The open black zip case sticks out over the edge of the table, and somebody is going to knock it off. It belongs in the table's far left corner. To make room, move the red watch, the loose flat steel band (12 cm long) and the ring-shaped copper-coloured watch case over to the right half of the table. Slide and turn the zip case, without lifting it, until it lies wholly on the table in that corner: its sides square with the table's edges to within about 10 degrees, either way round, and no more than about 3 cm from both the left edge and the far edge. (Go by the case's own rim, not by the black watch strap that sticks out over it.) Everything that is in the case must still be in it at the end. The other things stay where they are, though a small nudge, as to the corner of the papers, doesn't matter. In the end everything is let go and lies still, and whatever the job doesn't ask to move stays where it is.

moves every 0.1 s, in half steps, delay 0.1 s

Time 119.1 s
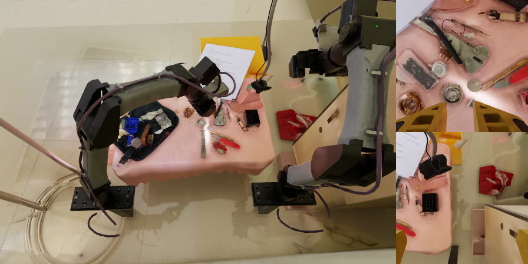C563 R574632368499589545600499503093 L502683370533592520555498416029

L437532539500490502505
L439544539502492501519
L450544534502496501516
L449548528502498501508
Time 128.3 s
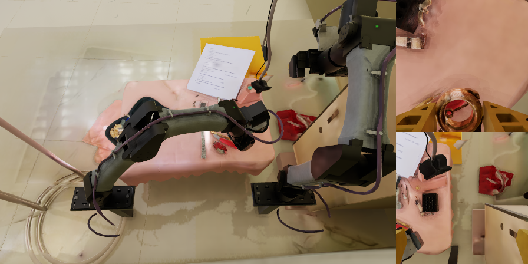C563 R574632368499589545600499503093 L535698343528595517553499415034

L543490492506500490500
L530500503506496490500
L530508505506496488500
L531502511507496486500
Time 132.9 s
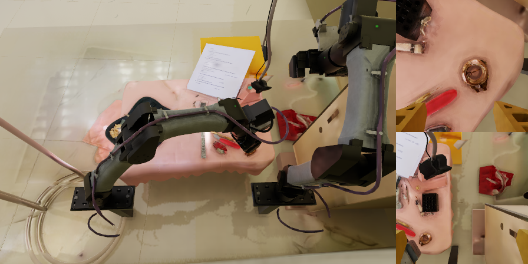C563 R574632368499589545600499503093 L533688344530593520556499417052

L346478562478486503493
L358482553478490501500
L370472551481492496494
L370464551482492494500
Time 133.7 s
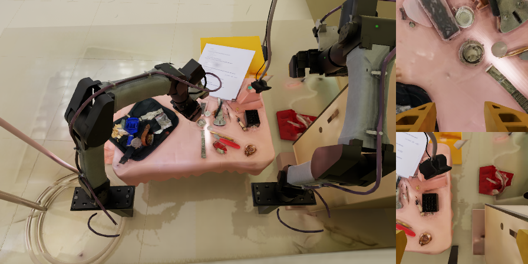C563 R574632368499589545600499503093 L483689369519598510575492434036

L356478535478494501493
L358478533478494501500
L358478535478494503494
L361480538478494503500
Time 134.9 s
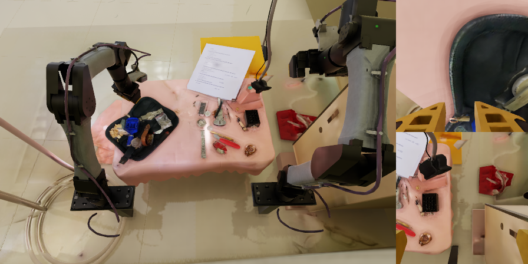C563 R574632368499589545600499503093 L425701391509599493587489452021

L495538503
L495516503
L495504505
L494502501
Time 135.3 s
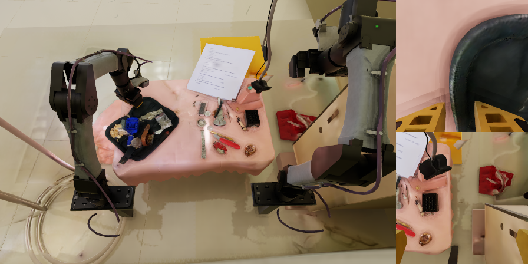C563 R574632368499589545600499503093 L425707391509599494586489450021

L495502497
L495502495493500497500
L497500495493500497500
L499498494495500497500
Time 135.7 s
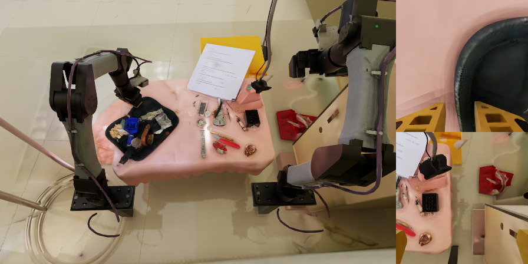C563 R574632368499589545600499503093 L425707392509599494586489450021

L503492495
L503492497
L503492497
L504494501
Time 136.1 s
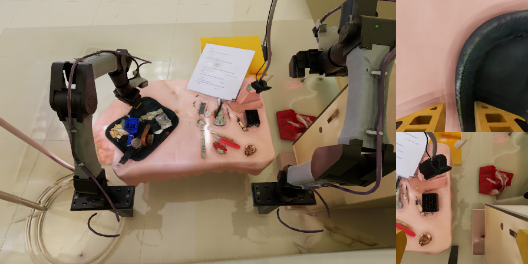C563 R574632368499589545600499503093 L424708391509599492586488450021

L504496501
hold
hold
hold
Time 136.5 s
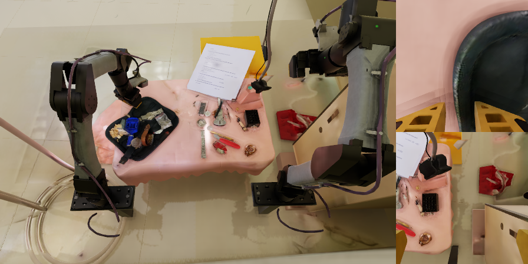C563 R574632368499589545600499503093 L424707391510599492586487450021

hold
L499508502
L497516503
L495524503
L495532505500500502500
L496528507
L497526507
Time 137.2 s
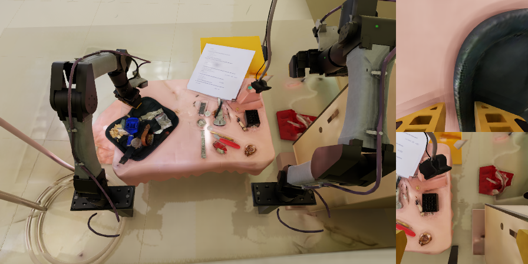C563 R574632368499589545600499503093 L424708391511599491586486451021

L497524507
L497524507
L506524499502500500500
L516524490499500496500
L516524488
L521524483497500495500
L526522478496500491500
L529522475496500491500
L531522472493500489500
L534522471493502489500
L541520472493504489500
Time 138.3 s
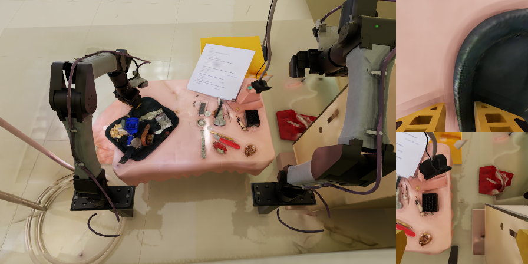C563 R574632368499589545600499503093 L424708391511599492586486451020

L546520469493506489500
L548520468493506489500
L548520468493506489500
L548520468491506490500
L546520469491506490500
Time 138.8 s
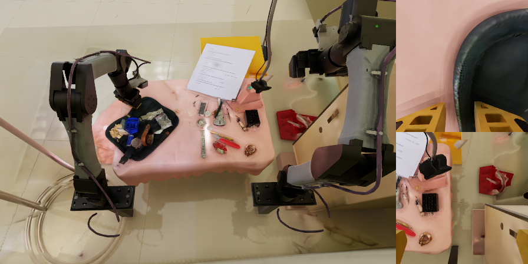C563 R574632368499589545600499503093 L424708391511599492586486451020

L546520469491506490500
L546520469491506490500
L546520469491506490500
L546520469491506490500
L544520469491506490500
L553518465491508490500
L561514463491510490500
L573514459491514490500
L578516455491520490500
L577516453491522490500
L573516450490522492500
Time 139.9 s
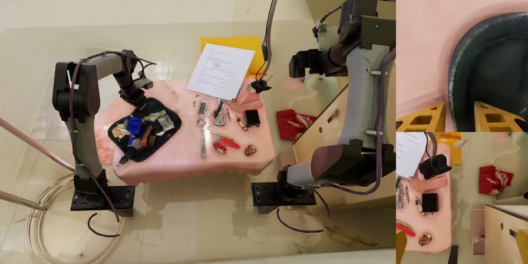C563 R574632368499589545600499503093 L430708390511599492583486446020

L570516449490522492500
L569516445490524492500
L556516448488518493500
L554516449488518493500
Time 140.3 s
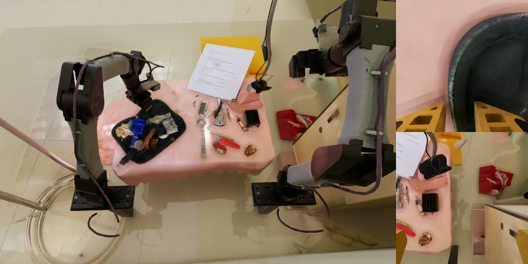C563 R574632368499589545600499503093 L436708388511599491578486439020

L551516447488516493500
L551516447488518494500
L546516448488516494500
L543516447488514494500
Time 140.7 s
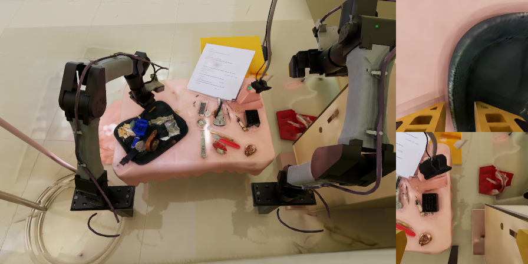C563 R574632368499589545600499503093 L439708387511599491575486436020

L541516447488514494500
L543516447487514495500
L545516444487516495500
L541516445487514495500
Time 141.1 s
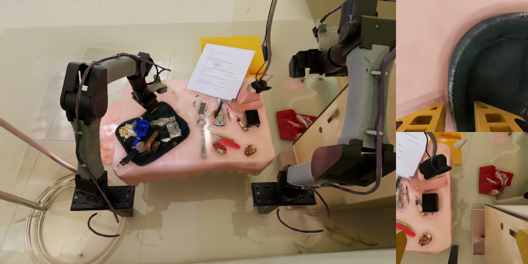C563 R574632368499589545600499503093 L442708386511599491572486432020

L535516449487512495500
L528516451487508495500
L526516453487508495500
L526516453487508495500
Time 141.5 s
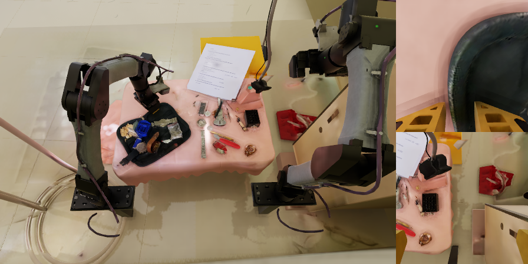C563 R574632368499589545600499503093 L444708385511599490570486430020

L526514453487508495500
L524516453487506495500
L524514453487506495500
L524516453487506495500
L511504475487506495500
L499492496487506495500
L494458501487506495500
L493424504491506496500
L492386481496506499500
L496368458498506500500
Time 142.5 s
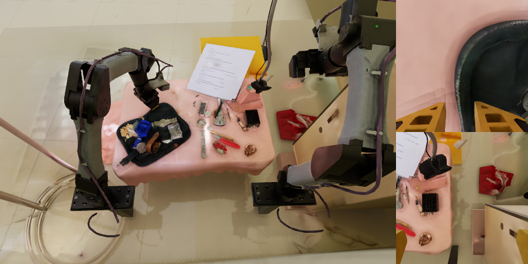C563 R574632368499589545600499503093 L444704388512598487568482429020

L501374407503512505500
L505376378514516507500
L510414340521522512500
L508456324523524517500
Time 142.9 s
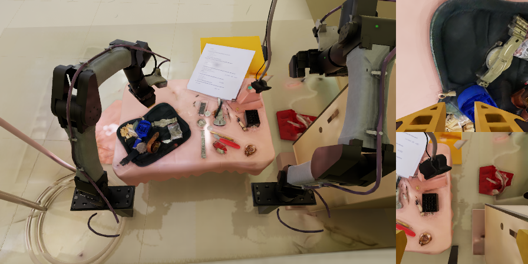C563 R574632368499589545600499503093 L444689376511599488564484425020

L504490331525522521500
L504502349533520519500
L505504361539518518500
L504506366540514515500
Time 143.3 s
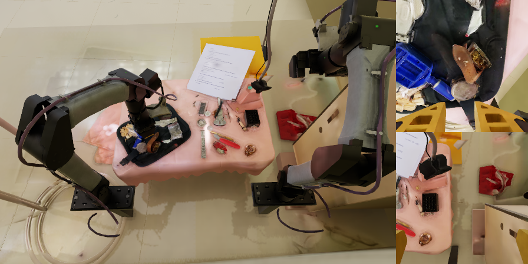C563 R574632368499589545600499503093 L446687344500600493550494414020

L502534401533506511500
L498562437528496508500
L495584479521486503500
L500588500520486497500
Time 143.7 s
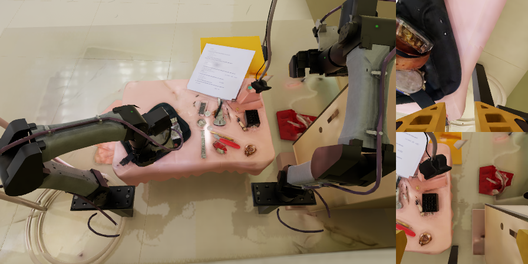C563 R574632368499589545600499503093 L447692325493600501539504408020

L509576514519488494500
L512566518519492494500
L515540519519494492500
L512520518517496492500
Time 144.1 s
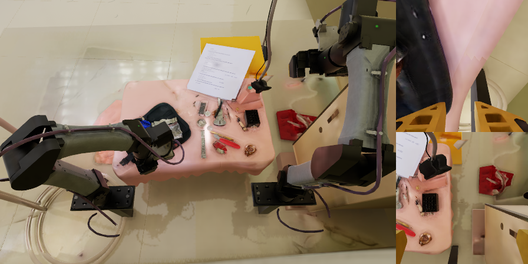C563 R574632368499589545600499503093 L446705323491600503543507410020

L508506517515496494500
L503502514514498497500
L496502509512498499500
L496502507510498500500
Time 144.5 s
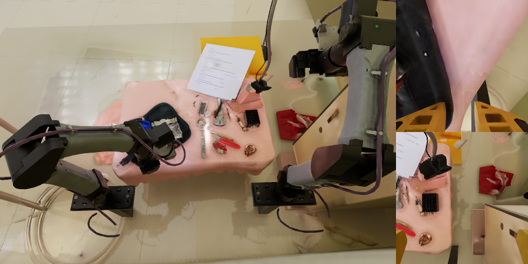C563 R574632368499589545600499503093 L448707324494600505544508411020

L495502505508498500500
L499498506508498498500
L501496506506498499500
L503494503
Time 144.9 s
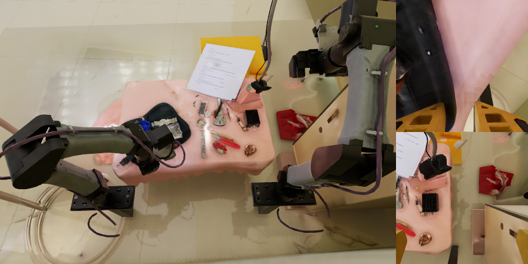C563 R574632368499589545600499503093 L447708325493599509545511411020

L502496501
hold
hold
hold
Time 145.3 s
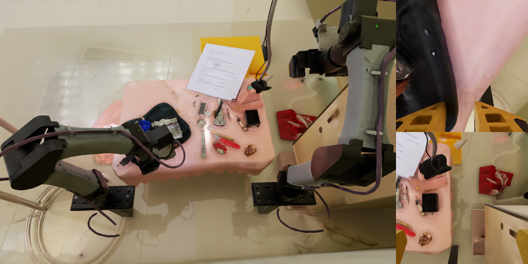C563 R574632368499589545600499503093 L447707325493599510545512412020

L500510500
L500522500498500499500
L500526500
L498524499
L495522497
L495522497
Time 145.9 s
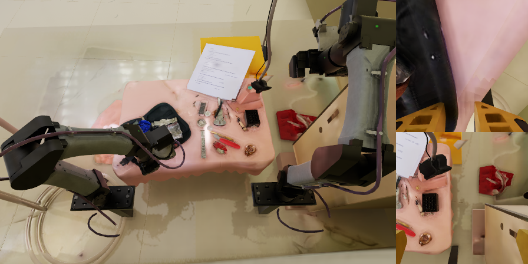C563 R574632368499589545600499503093 L447708325494599511545512412020

L488520501499502504500
L481520506501502506500
L476518510504502507500
L476516510504502507500
L470514513504502507500
L467512518504504509500
L464512521504504509500
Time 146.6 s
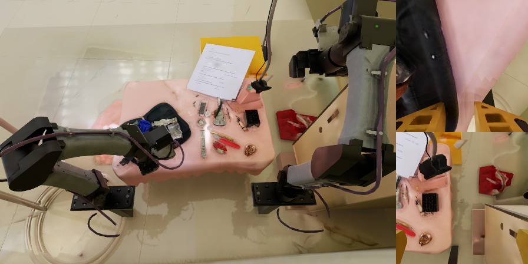C563 R574632368499589545600499503093 L447708326496599512545513411020

L463514519505506511500
L470514511502506510500
L475512506500504510500
L476512503500504510500
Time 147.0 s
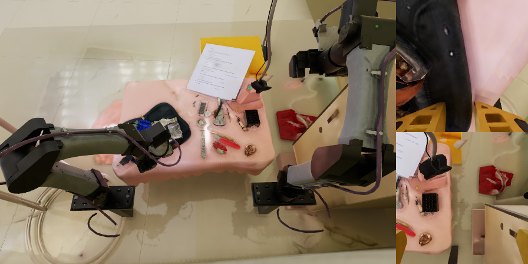C563 R574632368499589545600499503093 L445708328496599514544515411020

L478514501498502511500
L478514501498502509500
L478514501498502509500
L479514499498502509500
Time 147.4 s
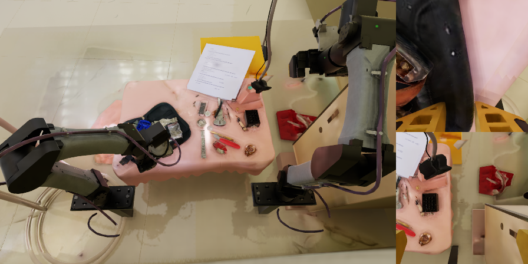C563 R574632368499589545600499503093 L445708329495599515543515411020

L479514499498500509500
L479512499498500509500
L479512499498500509500
L479512499498500509500
L479510499498500509500
L476510510498504509500
L470510519498508509500
L464508531500512508500
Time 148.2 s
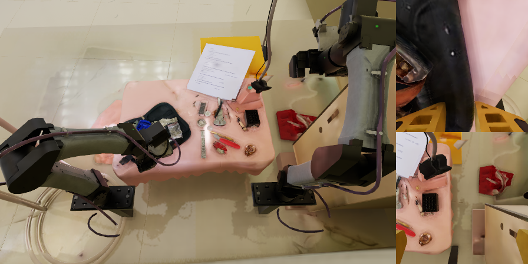C563 R574632368499589545600499503093 L445708329496599514542514410020

L460508538500516510500
L460508542500520510500
L464508541500522508500
L471508544499524506500
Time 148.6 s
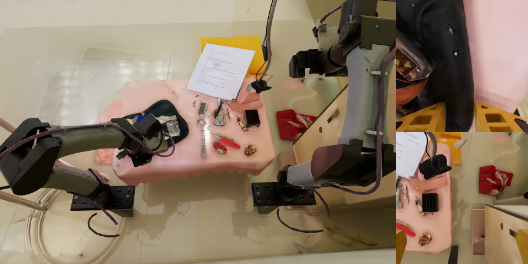C563 R574632368499589545600499503093 L440708334495599514538514409020

L477508544501524504500
L480510546501524504500
L483512549501524504500
L484508553500524502500
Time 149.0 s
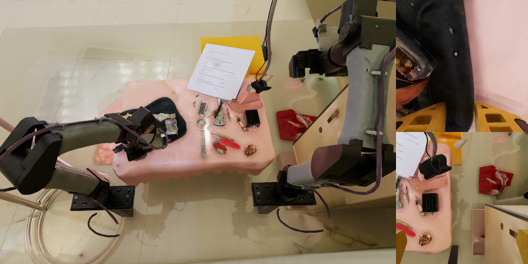C563 R574632368499589545600499503093 L436708338495599514531514406020

L484506557500524502500
L485504559502522501500
L489506560502522501500
L492504561504522499500
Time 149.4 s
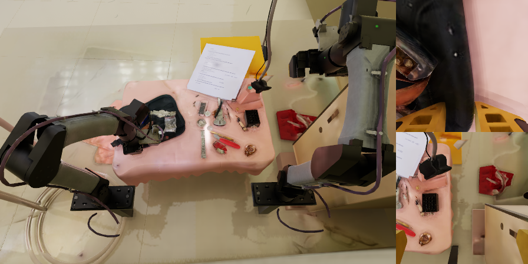C563 R574632368499589545600499503093 L433708343496599512522513403020

L493502565504522499500
L493500567506522499500
L495498569505522497500
L498498570505524497500
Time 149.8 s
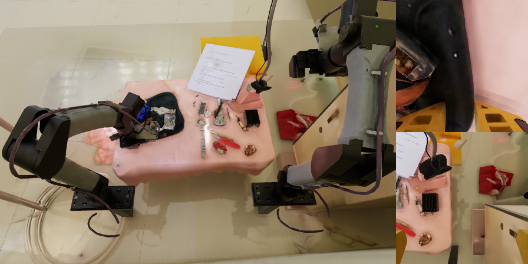C563 R574632368499589545600499503093 L430708349495599511514512402020

L498498572507524494500
L504500561507518494500
L507496558507516494500
L509494557507516494500
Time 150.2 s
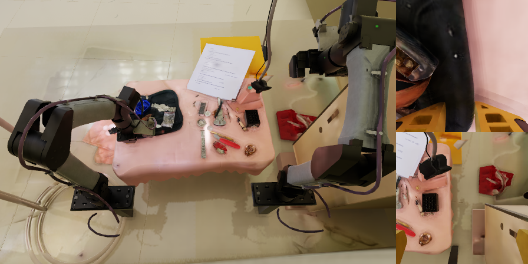C563 R574632368499589545600499503093 L427708355495599511505511401020

L510496559509516494500
L510498551508512492500
L511500549508510492500
L512500551508510492500
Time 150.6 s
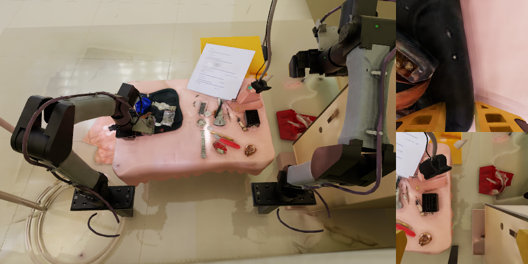C563 R574632368499589545600499503093 L426708358495599511500511401020

L513500555508510492500
L513502557508510492500
L513502555508510492500
L513502548508508490500
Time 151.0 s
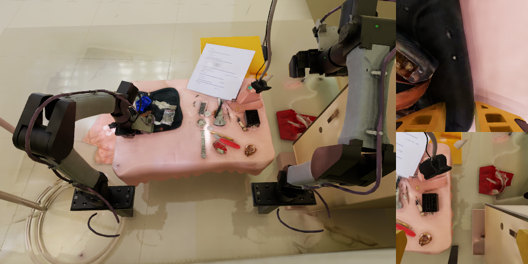C563 R574632368499589545600499503093 L426708360495599511497511401020

L514502544508506490500
L515502540508504490500
L515502540508504492500
L517502539508504492500
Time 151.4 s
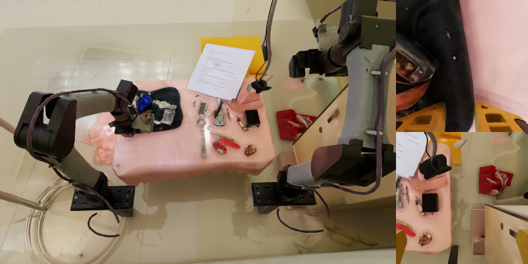C563 R574632368499589545600499503093 L425708361496599511495510401020

L517502539508502492500
L517504539508502492500
L517504539508502492500
L515504540508502492500
L517502539508502492500
L515502540508502492500
L515502540508502492500
L520502549508504492500
L522502559508506492500
L524502568508510490500
L522500569508512490500
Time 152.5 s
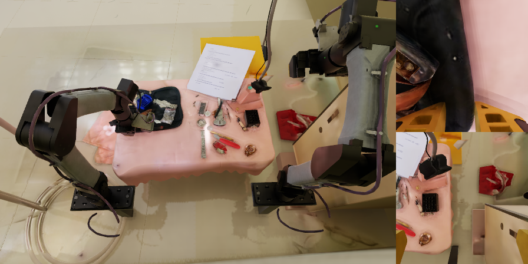C563 R574632368499589545600499503093 L426708363496599511494510401020

L521502565508512490500
L521500555508510490500
L522504550508508490500
L522504550506508490500
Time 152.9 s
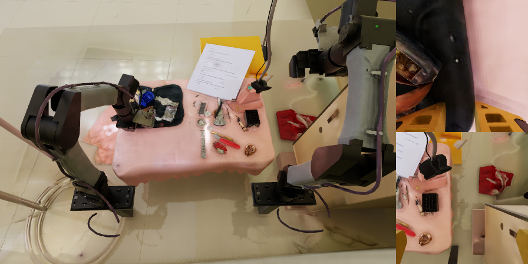C563 R574632368499589545600499503093 L426708367496599511491511401020

L523504554506508490500
L521504555506508488500
L520504551506508488500
L520504543506506488500
